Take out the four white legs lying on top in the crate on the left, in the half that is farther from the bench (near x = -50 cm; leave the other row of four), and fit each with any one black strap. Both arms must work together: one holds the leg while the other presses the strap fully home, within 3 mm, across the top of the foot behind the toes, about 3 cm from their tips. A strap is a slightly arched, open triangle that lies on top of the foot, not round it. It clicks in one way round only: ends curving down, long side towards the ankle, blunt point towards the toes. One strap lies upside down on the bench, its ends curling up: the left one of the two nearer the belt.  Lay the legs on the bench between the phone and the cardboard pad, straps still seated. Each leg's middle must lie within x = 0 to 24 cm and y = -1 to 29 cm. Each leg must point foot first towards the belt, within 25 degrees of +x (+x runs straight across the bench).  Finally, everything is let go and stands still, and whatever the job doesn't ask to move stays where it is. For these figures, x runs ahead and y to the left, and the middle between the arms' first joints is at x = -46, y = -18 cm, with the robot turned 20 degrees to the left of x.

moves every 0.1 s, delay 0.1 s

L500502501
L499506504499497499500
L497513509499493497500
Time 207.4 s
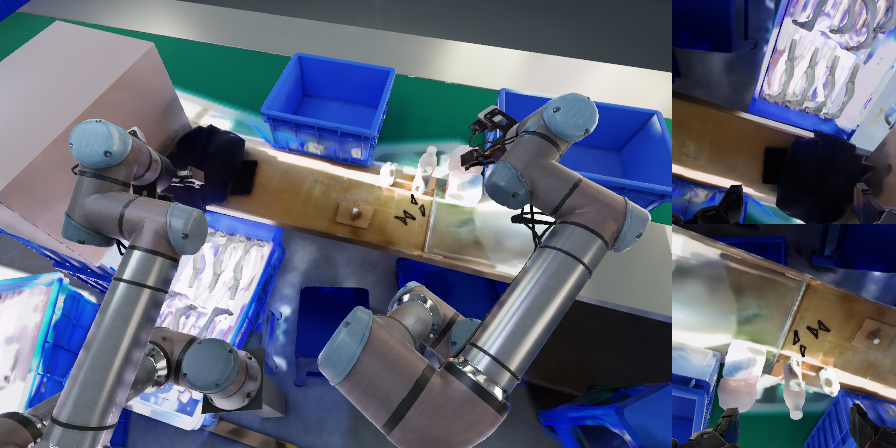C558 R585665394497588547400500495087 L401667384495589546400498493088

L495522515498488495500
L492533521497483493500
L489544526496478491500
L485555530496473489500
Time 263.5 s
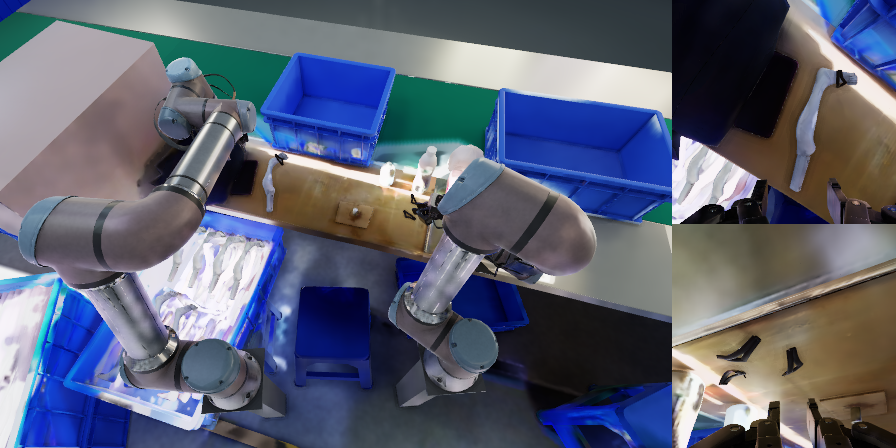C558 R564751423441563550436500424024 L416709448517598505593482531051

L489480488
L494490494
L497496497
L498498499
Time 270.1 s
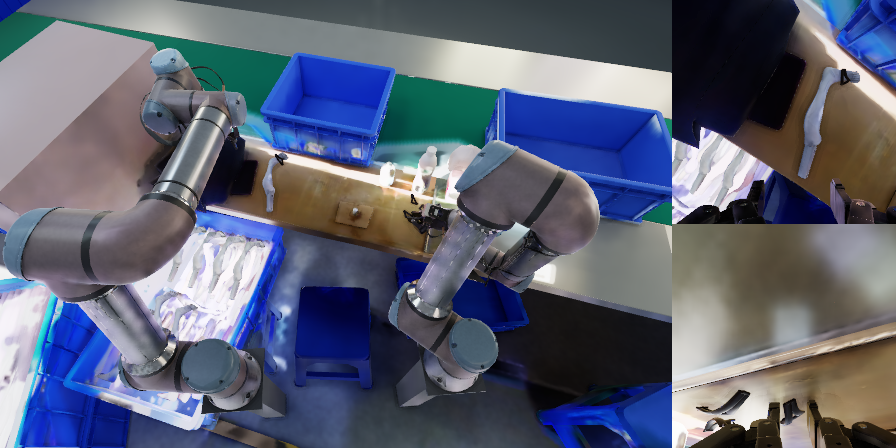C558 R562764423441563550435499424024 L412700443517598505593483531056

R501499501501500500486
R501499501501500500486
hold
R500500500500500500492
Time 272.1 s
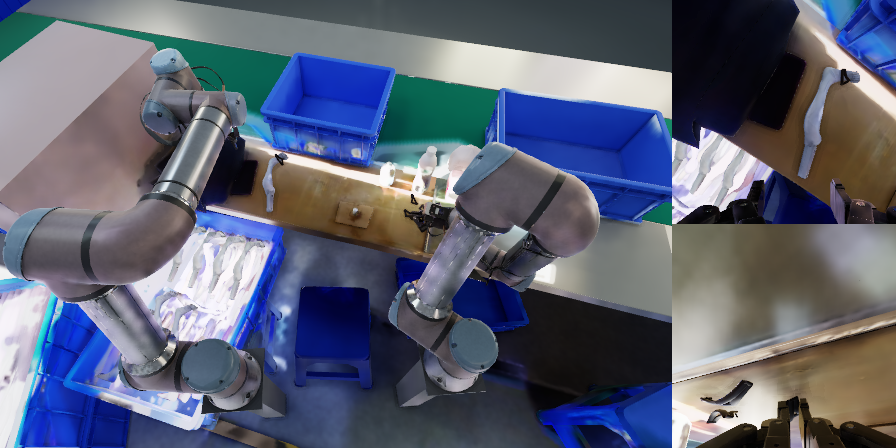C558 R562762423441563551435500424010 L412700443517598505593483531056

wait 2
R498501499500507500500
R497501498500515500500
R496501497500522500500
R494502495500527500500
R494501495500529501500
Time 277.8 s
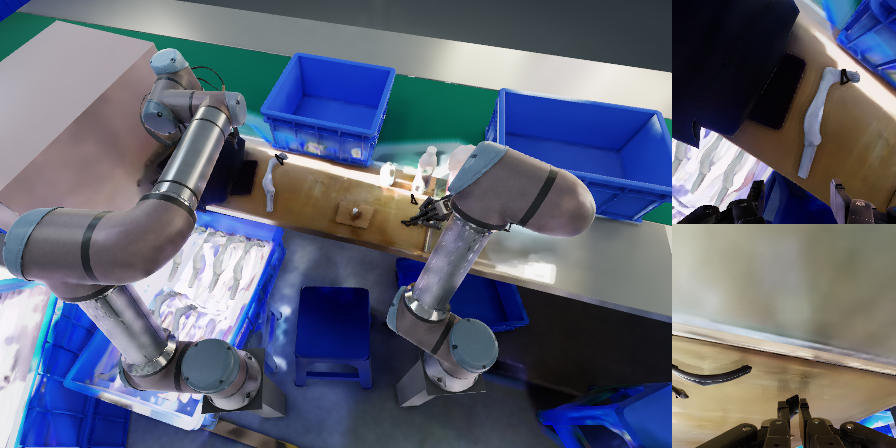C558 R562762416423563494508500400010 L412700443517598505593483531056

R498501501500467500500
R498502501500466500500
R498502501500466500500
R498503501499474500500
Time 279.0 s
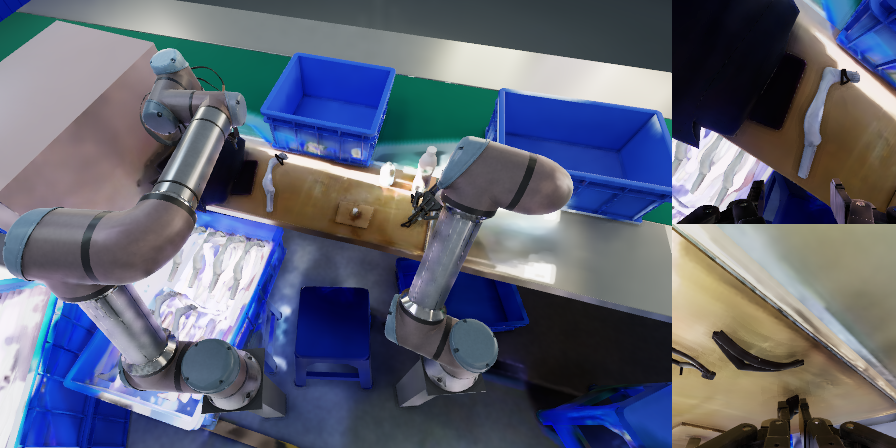C558 R561763416433563460552500414010 L412700443517598505593483531056

R500502500500500500514
R499501500500500500507
R499501499
hold
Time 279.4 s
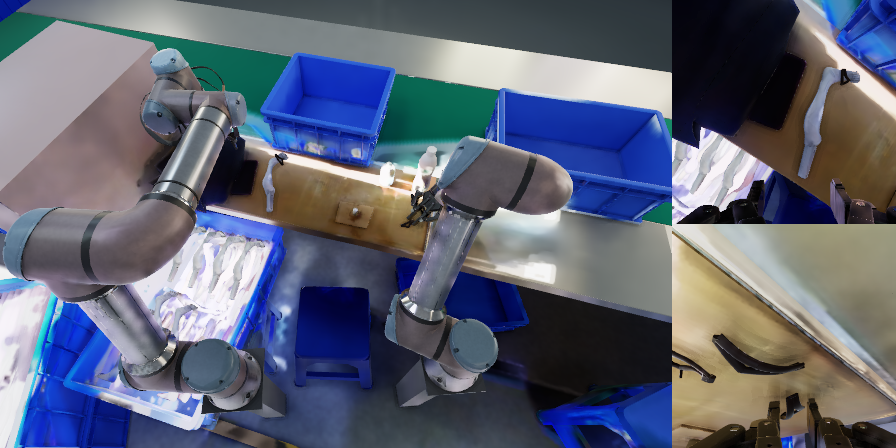C558 R561763416434563460552500414024 L412700443517598505593483531056

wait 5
R501493501
R501487501
R501480501
R501475502
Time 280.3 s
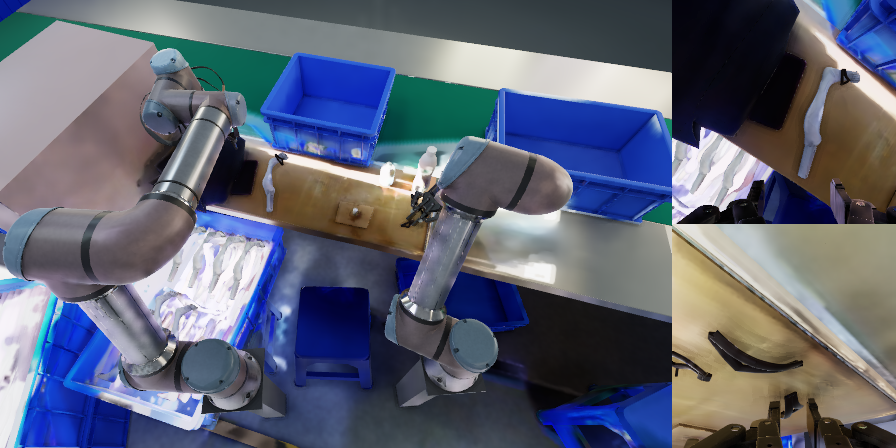C558 R561763416433563460552500414023 L412700443517598505593483531056

R499478501503501493500
R498483500506502487500
R496488500509503480500
R495492499510503476500
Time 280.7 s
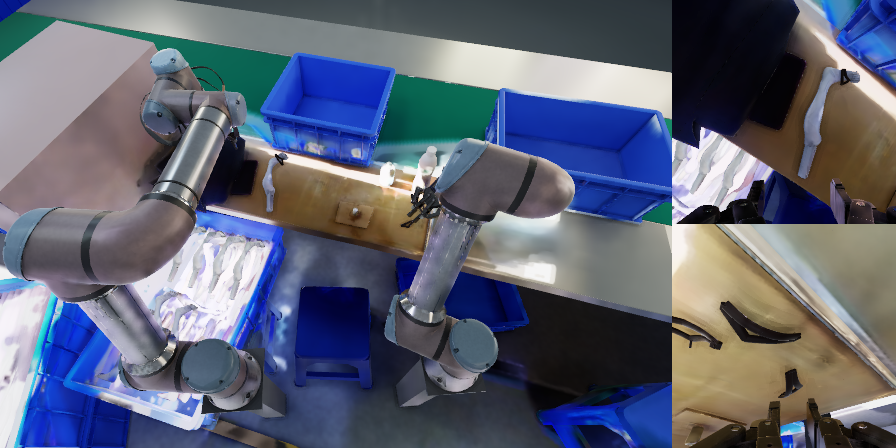C558 R560758416436566461551499414023 L412700443517598505593483531056

R495494499511504474500
R495495499512504473500
R495495499512504472500
R495495499513504472500
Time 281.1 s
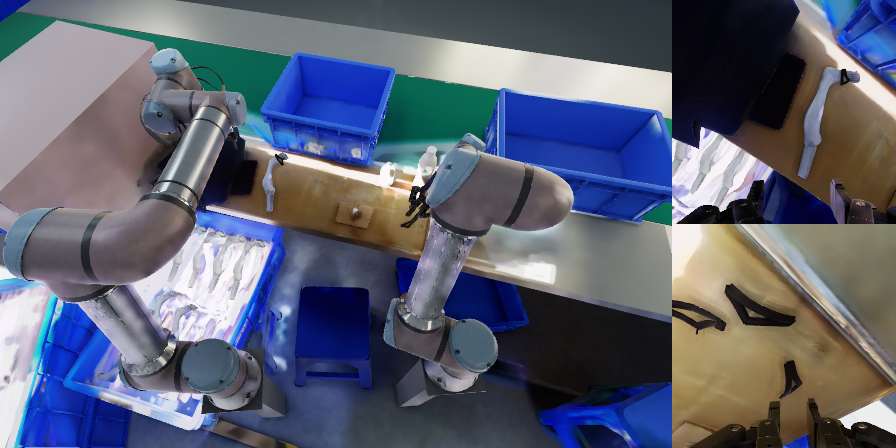C558 R559756416449579467549496413023 L412700443517598505593483531056

R495495499513504472500
R495495499513505472500
R495495499513505472500
R495494499513505472500
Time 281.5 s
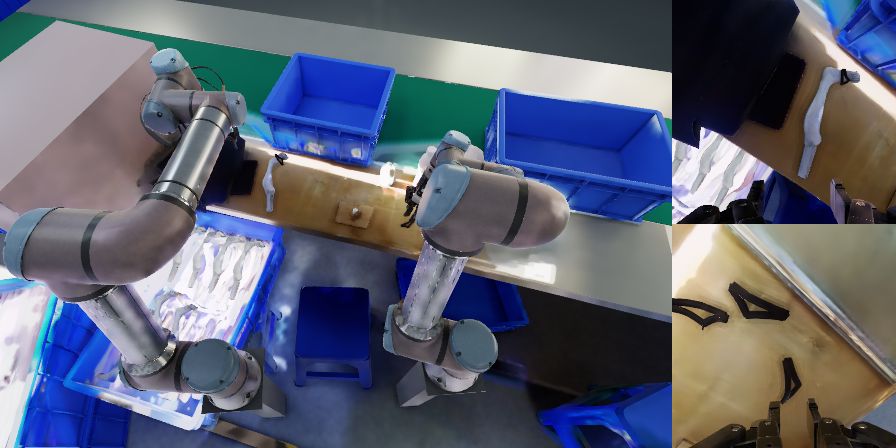C558 R558756415471593478544492411023 L412700443517598505593483531056

R495494499513505472500
R495494499513504472500
R495496499513504472500
R495499499512504472500
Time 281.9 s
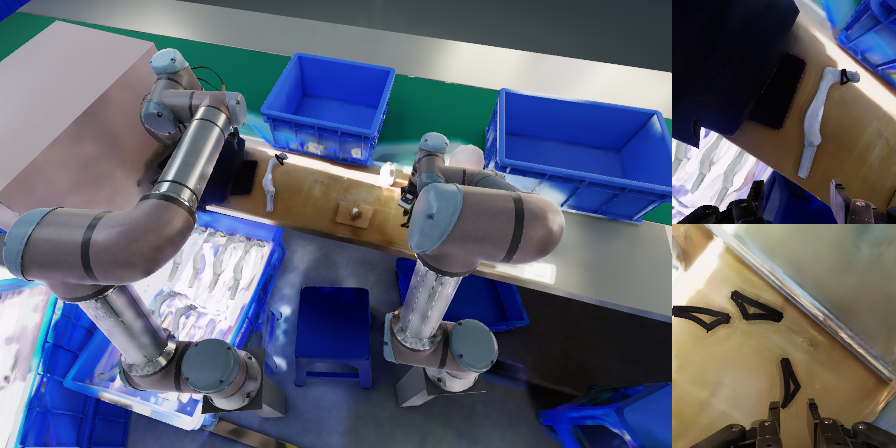C558 R557755415493599488539491408023 L412700443517598505593483531056

R495502499512504472500
R495504499513504472500
R495505499513504472500
R495506499512504473500
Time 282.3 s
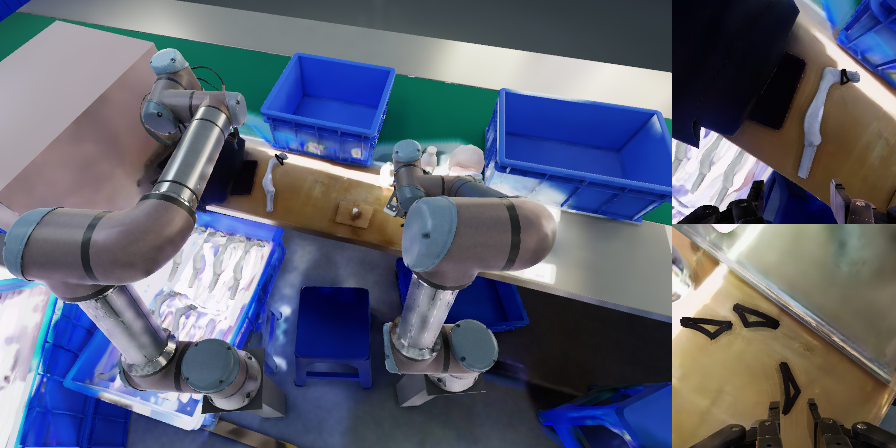C558 R555755415514599496534491406023 L412700443517598505593483531056

R496505499510504479500
R496505499509503480500
R496505499508503482500
R496504499507503483500
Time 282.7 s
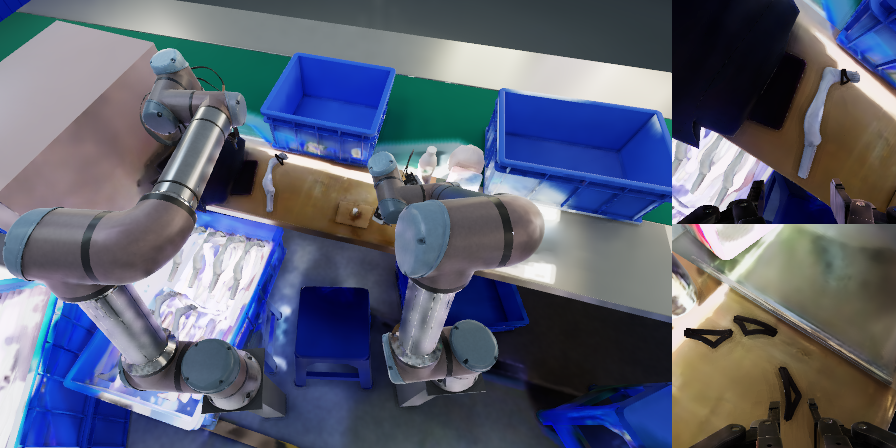C558 R554756414536593504529493405023 L412700443517598505593483531056

R496504499507503483500
R497504499507502484500
R497504500507502484500
R497503500507502486500
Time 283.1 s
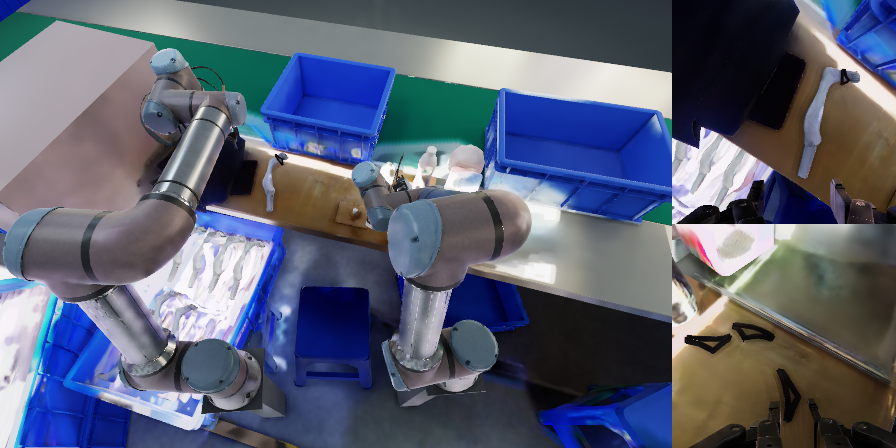C558 R553757414549587508526494404023 L412700443517598505593483531056

R497503500506502487500
R497503501505502488500
R497502501505502489500
R498502500505502489500
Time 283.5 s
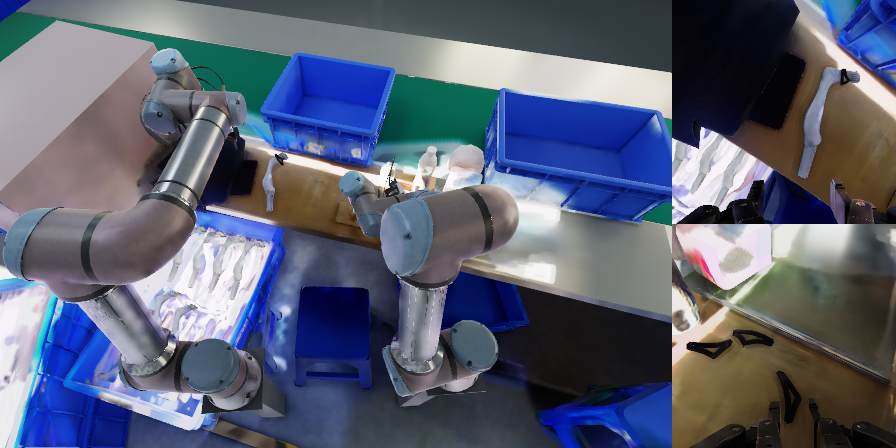C558 R553758414559580511523496403023 L412700443517598505593483531056

R498502500505501489500
R498502500504501491500
R498502500504501491500
R498502500503501491500
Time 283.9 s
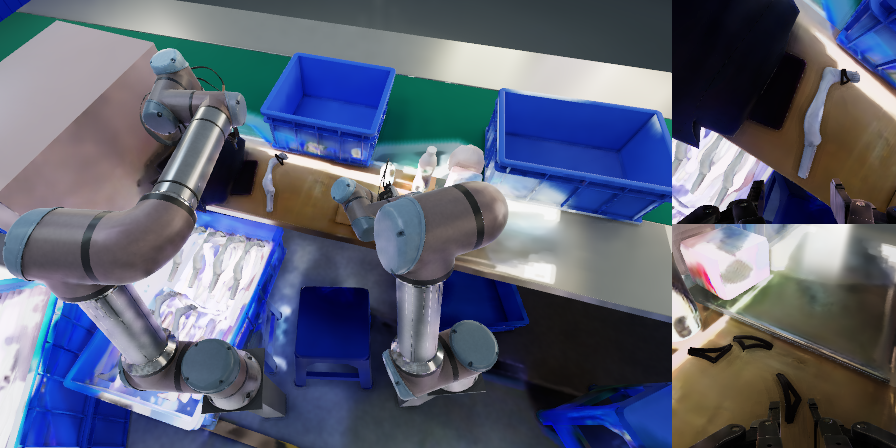C558 R552758413566574513522497402023 L412700443517598505593483531056

R498502500504501490500
R498503500504501490500
R498503500504502490500
R498502501504501491500
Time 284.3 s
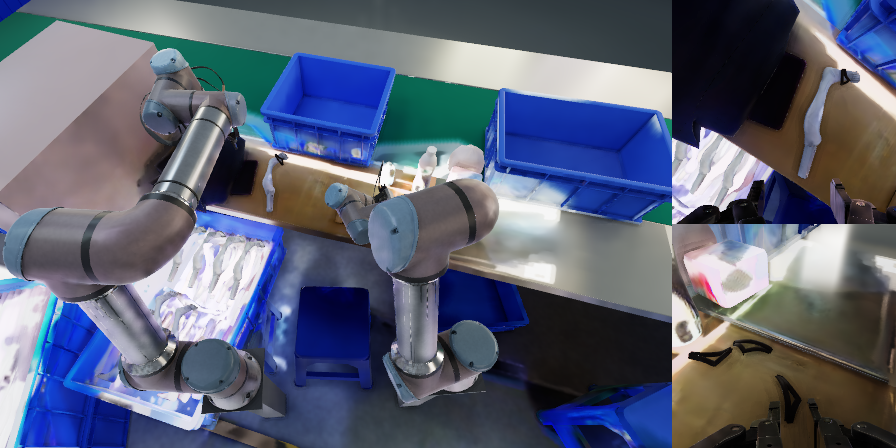C558 R552759413572568514521498402023 L412700443517598505593483531056

R498502501503501493500
R499501501502501496500
hold
hold
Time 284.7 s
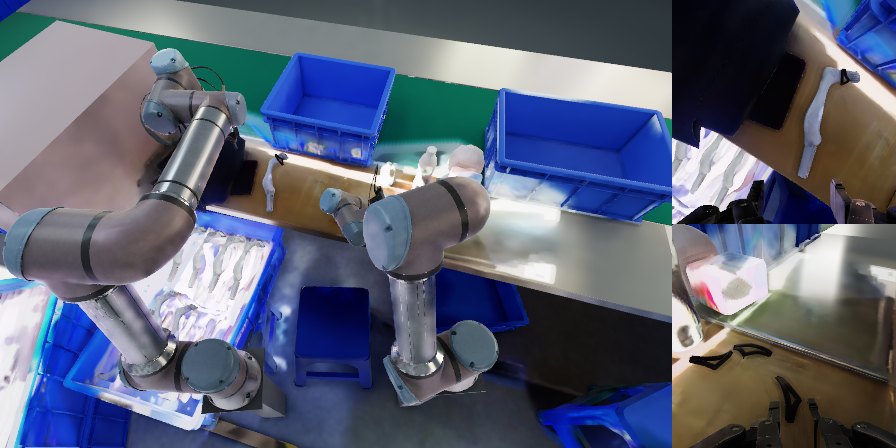C558 R551759413576563515520500402023 L412700443517598505593483531056

hold
hold
hold
hold
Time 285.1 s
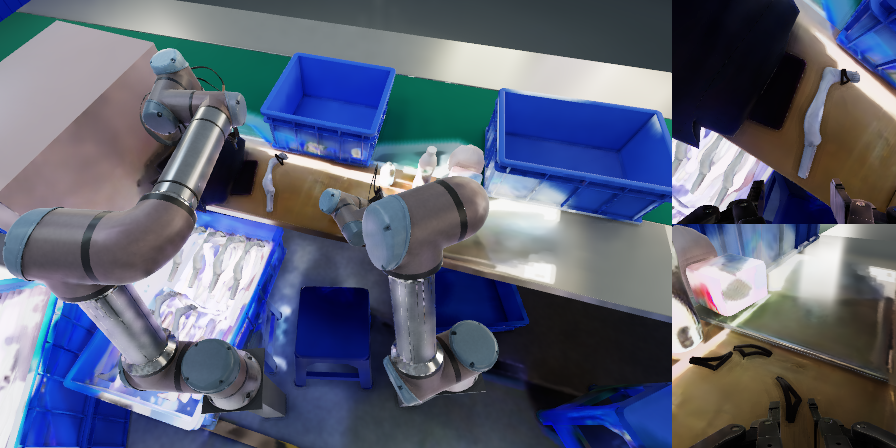C558 R551759413576563515519500402023 L412700443517598505593483531056

hold
L494506500
L476524500
L448551498
L416585491
L425576491
L401600478499500501500
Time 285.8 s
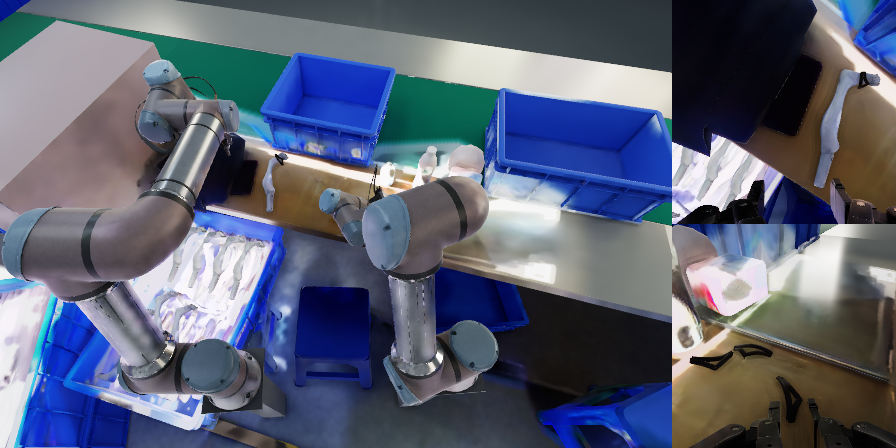C558 R551759413576563515519500402023 L401710443516598505593483531056

L424577480
L400602460
L423580465
L400607439
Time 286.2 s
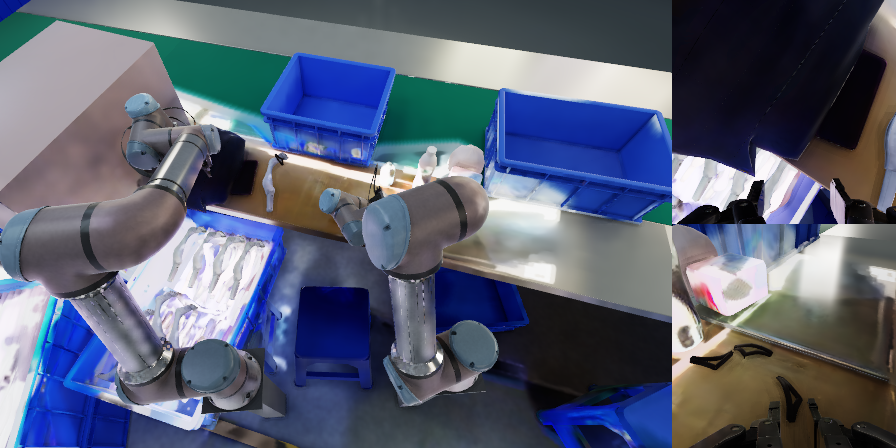C558 R551759413576563515519500402023 L380731438516599505593483532056

L423583449
L405608418
L428584433
L417605400
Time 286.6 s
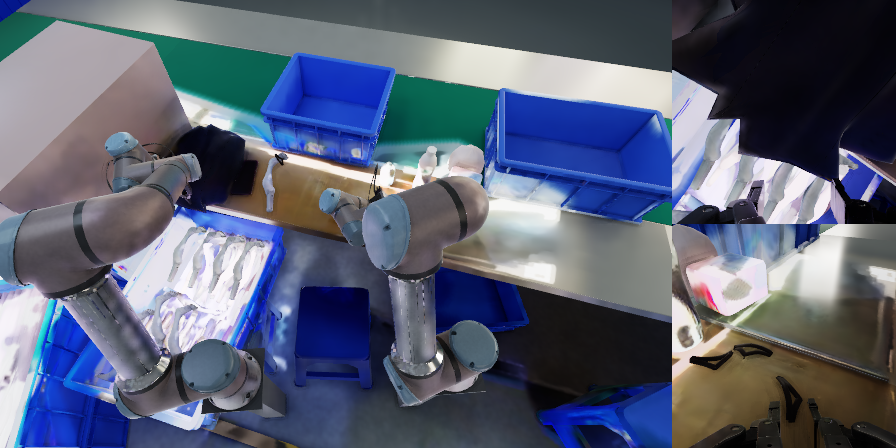C558 R551760413576563515519500402023 L358754426516599505593484532056

L439580419
L434597388
L452573411
L453586382
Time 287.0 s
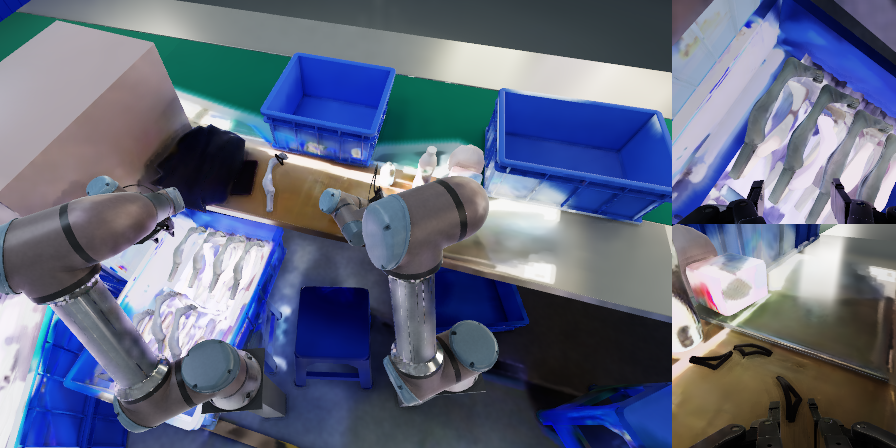C558 R551760413576563515519500402023 L340776405516599505593484532056

L467564408
L472573385
L482554412
L488558396500500499500
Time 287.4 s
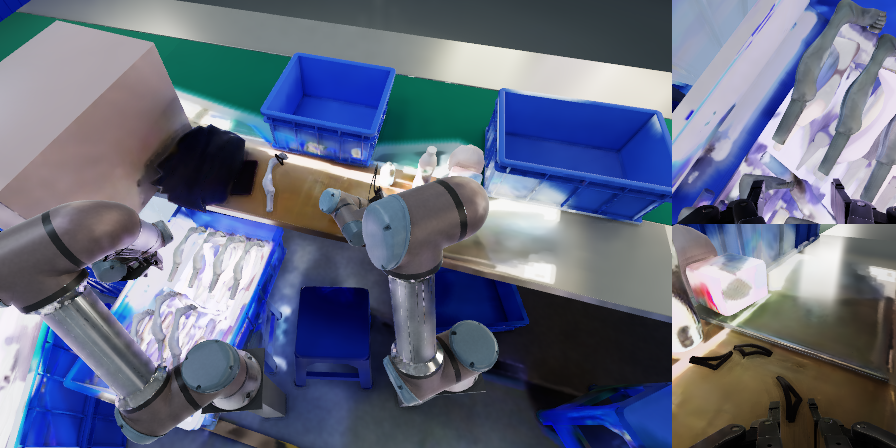C558 R551759413576563515519500402023 L330793381516599505593484532056

L495556392
L501552394
L504541412
L505528439
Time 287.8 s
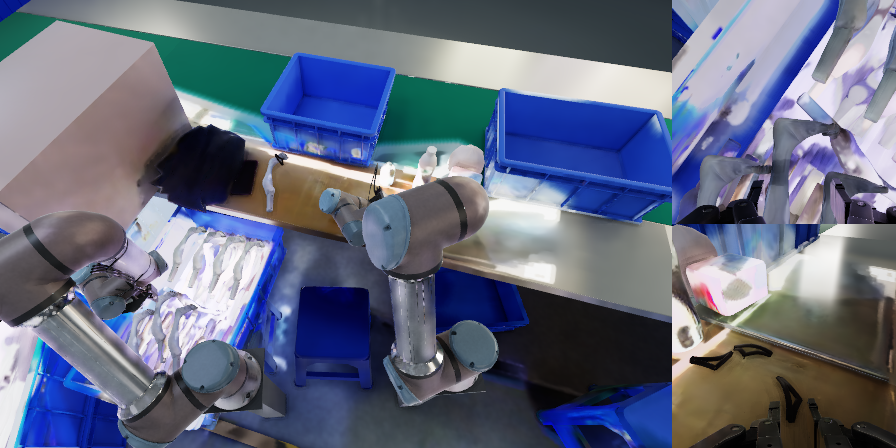C558 R551759413576563515519500402023 L327806356516599505593483532056

L504516463
L503509481
L502504490
L501502495
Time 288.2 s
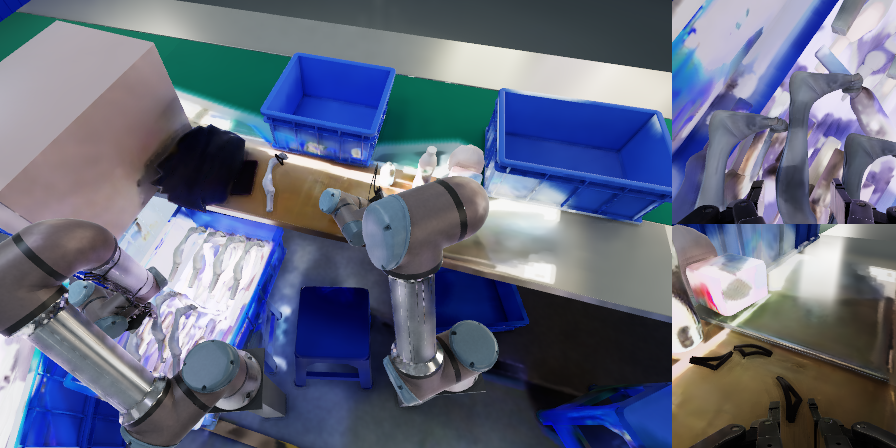C558 R551759413576563515519500402023 L327811345516599505593483532056

L501501497
hold
hold
hold
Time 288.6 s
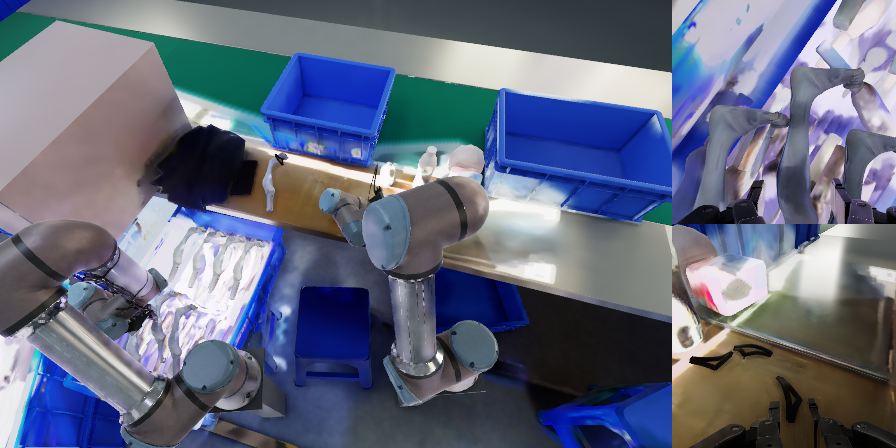C558 R551759413576563515519500402023 L327812344517599505593483532056

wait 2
L500506502
L501512503501500500500
L502515504
L502519504
L503521504
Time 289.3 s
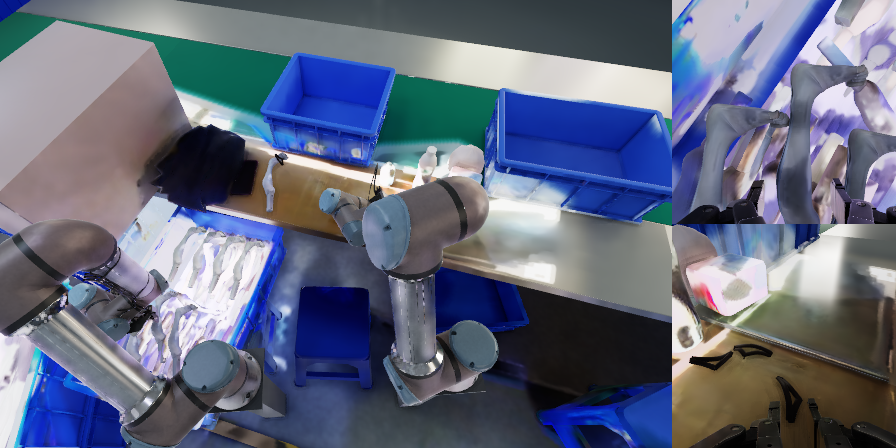C558 R551759413576563515519500402023 L328814344517599505593483532056

L503519503
L503520503
L503520503
L503519503
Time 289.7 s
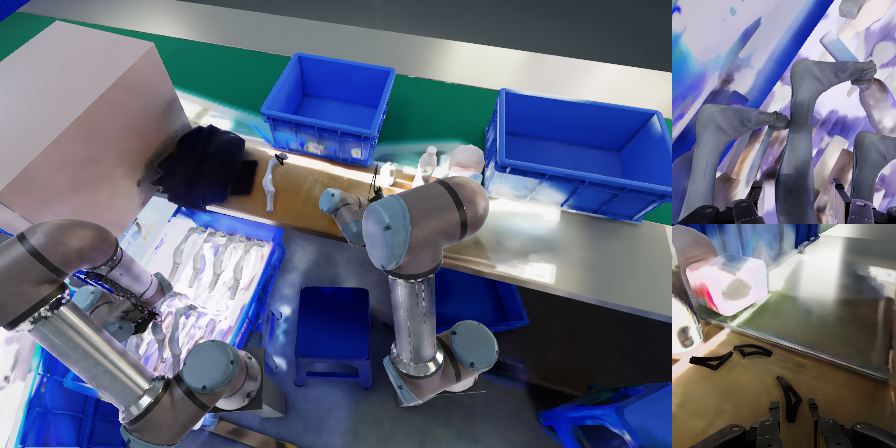C558 R551759413576563515519500402023 L329819344517598505593483531056

L503517503
L502512503
L501508503
L500504502
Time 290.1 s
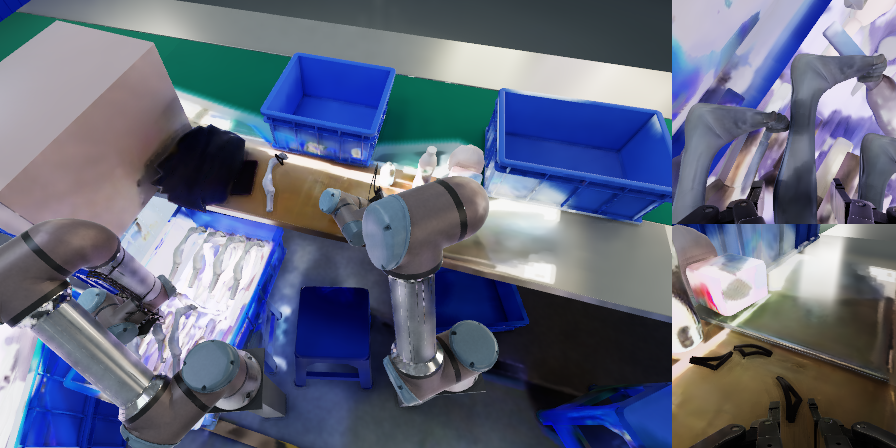C558 R551759413576563515519500402023 L329823345517598505593483531056

L500502502
L500501502500500500464
L500500502500500500464
L500500502500500500464
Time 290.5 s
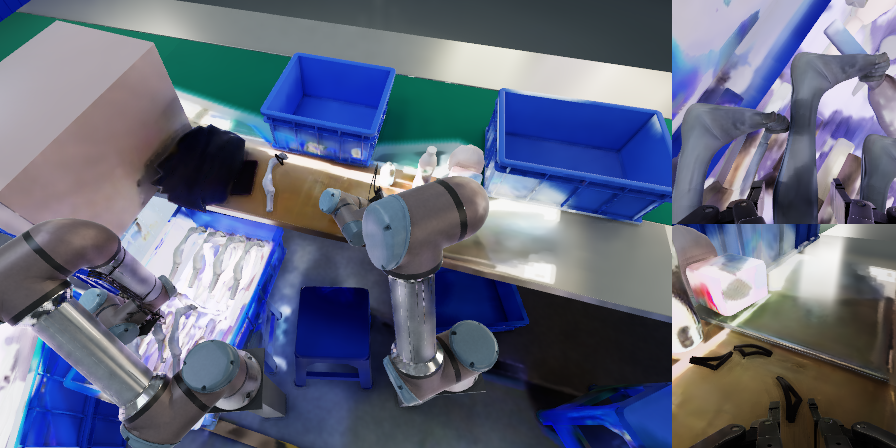C558 R551759413576563515519500402023 L329824345517598505593483531056

hold
L500500500500500500473
L500500500500500500483
L500500499500500500483
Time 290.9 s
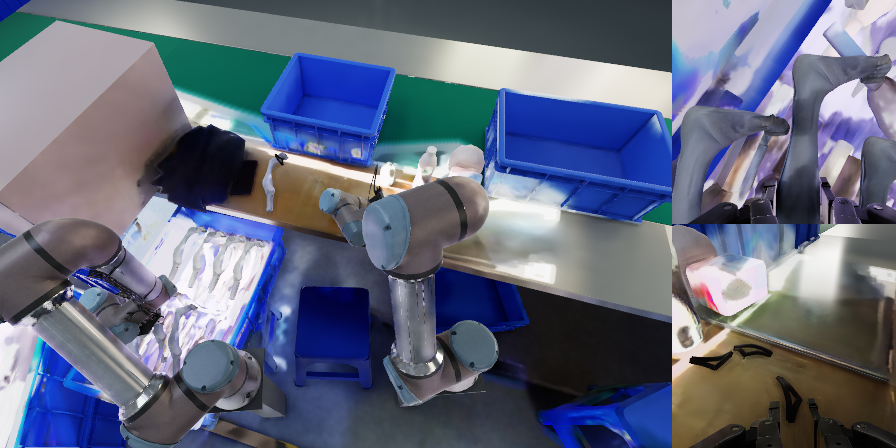C558 R551759413576563515519500402023 L329824345517598505593483531036

L500500499500500500483
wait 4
L500477500
L500454500
L500432500
L500417501
L513413508495497495490
L526413515490493491490
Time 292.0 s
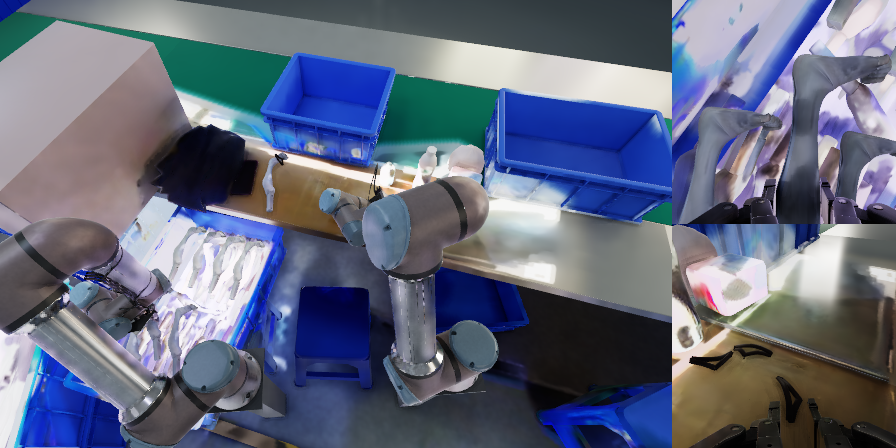C558 R551759413576563515519500402023 L329810345517598505593483532036

L525434514490493491490
L532435519487491489490
L537434522484490488490
L543428526482488486490
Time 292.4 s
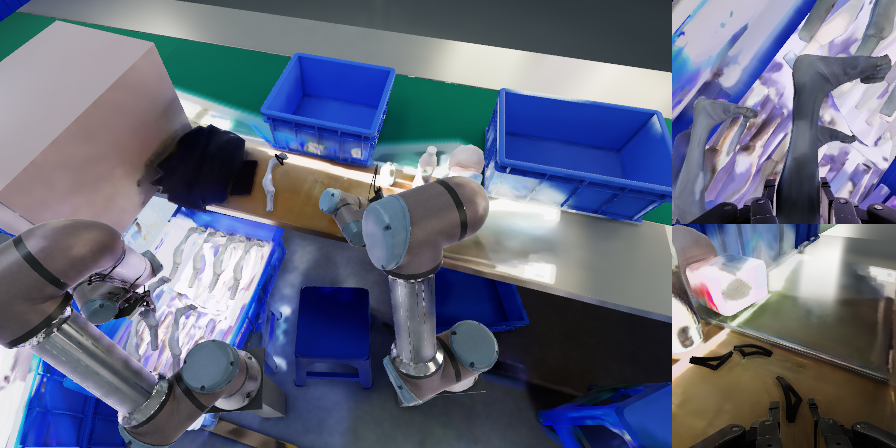C558 R551759413576563515519500402023 L335793348524597498590479538036

L535442522485490488490
L538438523484490487490
L540435524483489487490
L545428527481488485490
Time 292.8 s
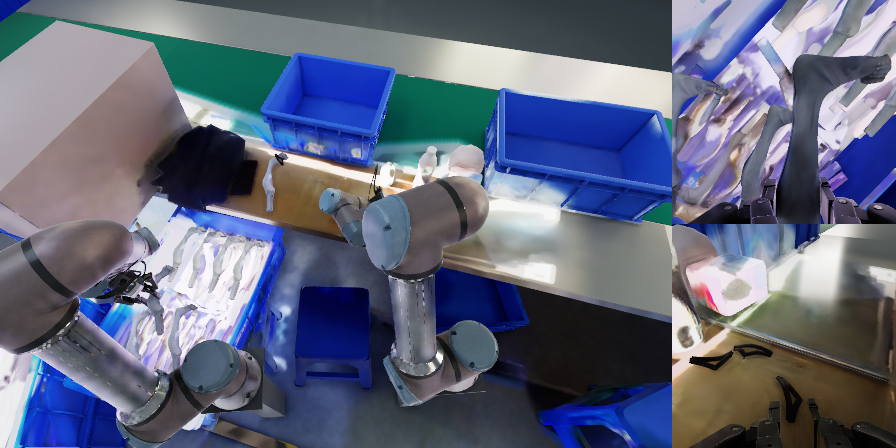C558 R551759413576563515519500402023 L345778353535593487583476549036

L536442522485490488490
L538438523484489488490
L540435524483489487490
L545428527481488485490
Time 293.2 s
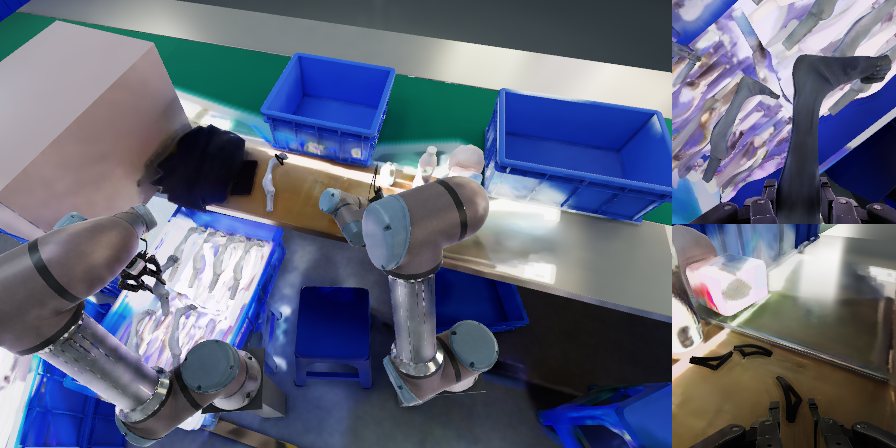C558 R551759413576563515519500402023 L353765358545587478577475559036

L536441522485490488490
L538438524484490487490
L540435525483489487490
L545428528481488485490
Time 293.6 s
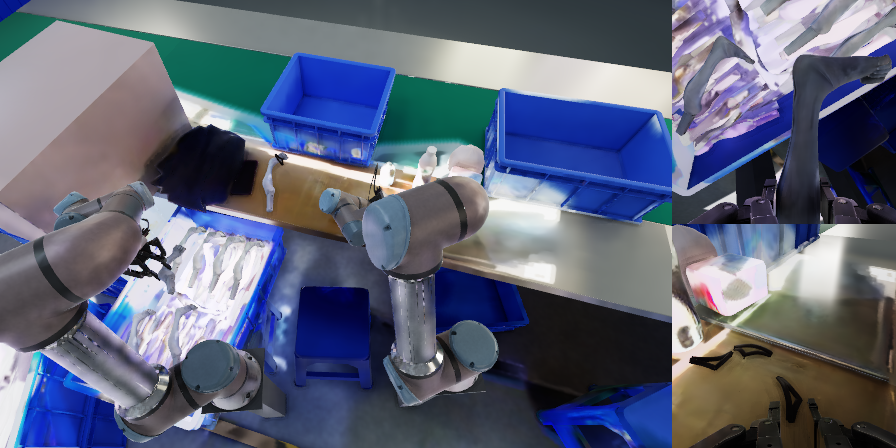C558 R551759413576563515519500402023 L364748364557576470567477570036

L536442523485490488490
L526458516489493492490
L515476509494496495490
L508487505497498498490
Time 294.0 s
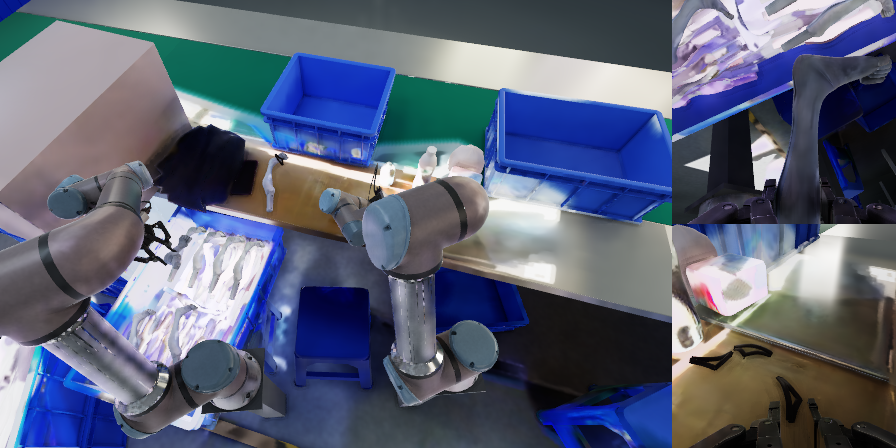C558 R551759413576563515519500402023 L373735368566567467559480578036

L504494503
L502497502
L501498501
hold
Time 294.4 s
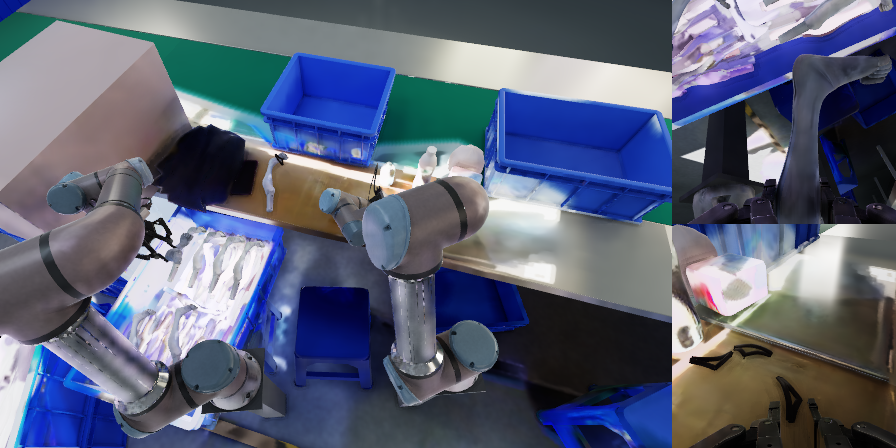C558 R551759413576563515519500402023 L375732370568565466558481580036

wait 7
L503500506
L514499525499499501490
L533497553499498502490
L559493585499496503490
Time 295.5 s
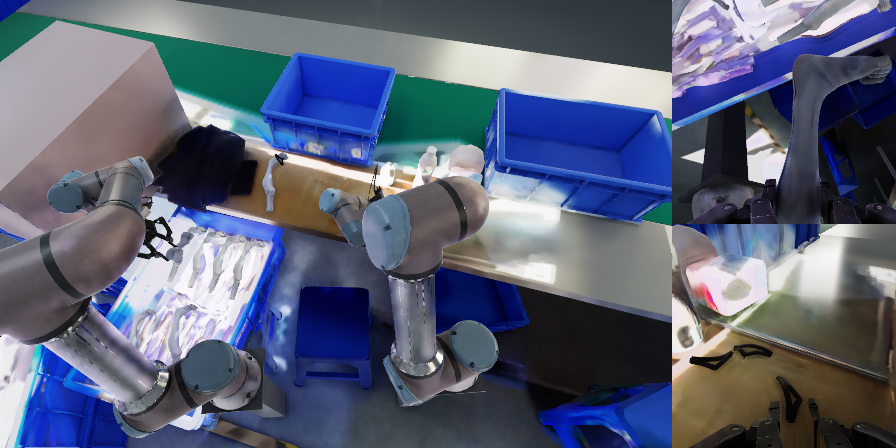C558 R551759413576563515519500402023 L376732371568565466558481580036

L588488611499496503490
L578489593499496502490
L603484603498496500490
L580487574498497499490
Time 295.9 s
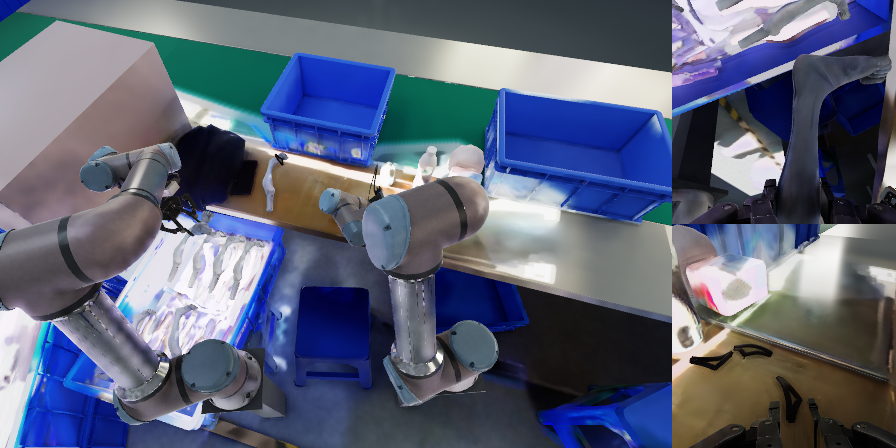C558 R551759413576563515519500402023 L392730393567567468556483581036

L609481584497497498490
L586485562498498498490
L617478569497498497490
L592483551497499497490
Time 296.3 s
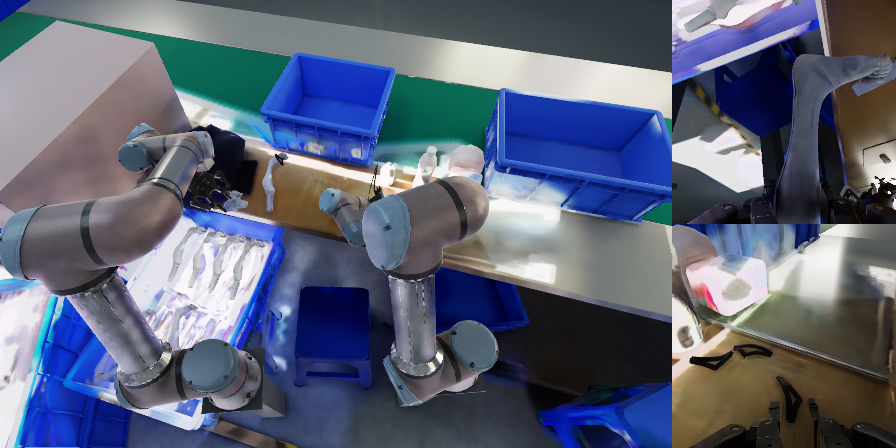C558 R551759413576563515519500402023 L415726411568566468554484583036

L620476554496499496490
L594481539496500496490
L616476538495500495490
L626472532494501494490
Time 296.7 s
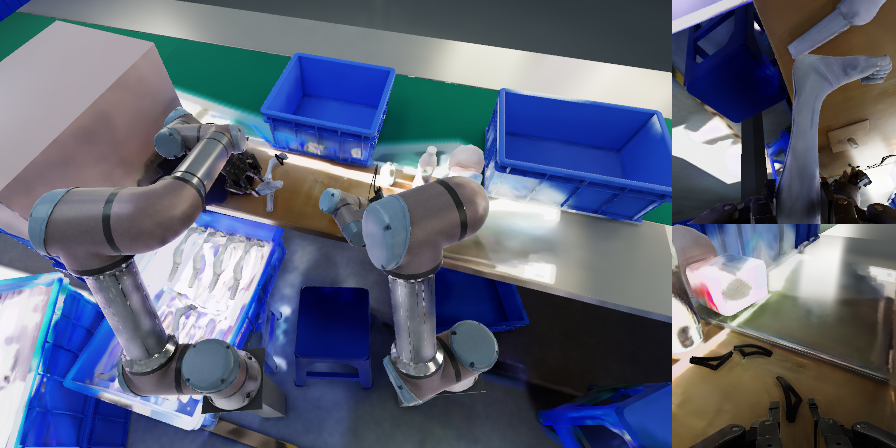C558 R551759413576563515519500402023 L441721422570563467553485584036

L603477524495501495490
L599477517495501495490
L578482511496501496490
L555487506497501497490
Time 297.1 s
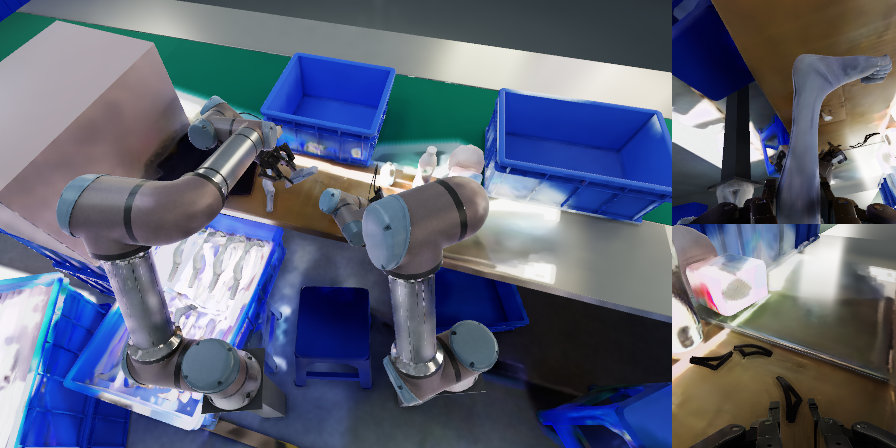C558 R551759413576563515519500402023 L464716428572559464553487584036

L535492504
L519496502
L510498501
L505499501
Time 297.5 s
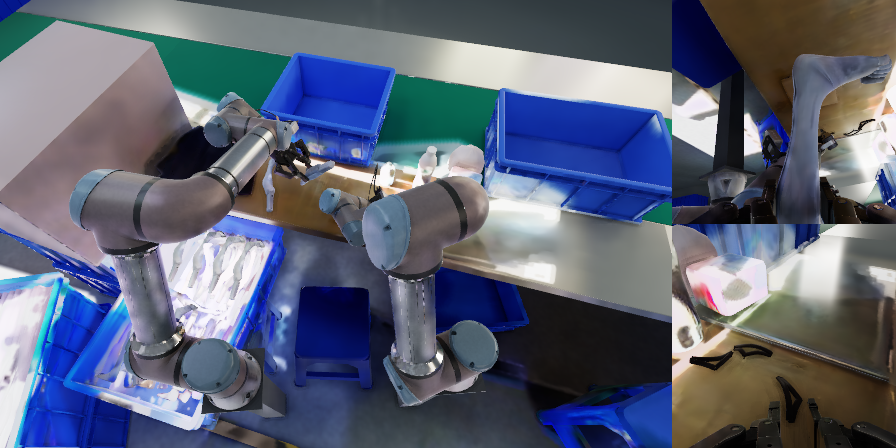C558 R551759413576563515519500402023 L477713428573557462553487584036

L503500501
L502500501
hold
hold
